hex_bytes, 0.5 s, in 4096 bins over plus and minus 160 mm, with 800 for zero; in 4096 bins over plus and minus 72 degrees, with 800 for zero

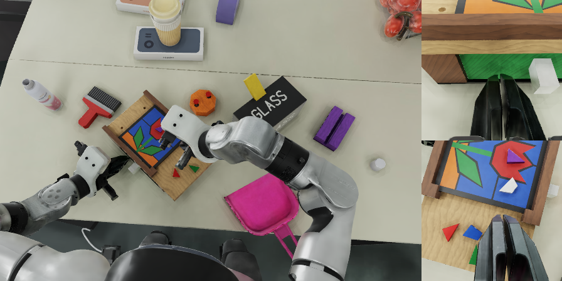R -56 627 221, -53 81 26, 47 2 88, 0. L -194 697 214, 61 48 63, 72 0 -69, 0. Camera 728, 0 94 35, 100 0 0

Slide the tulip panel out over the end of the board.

78E7F58957ED7F77F3FFF8338216D87F880E83AD79
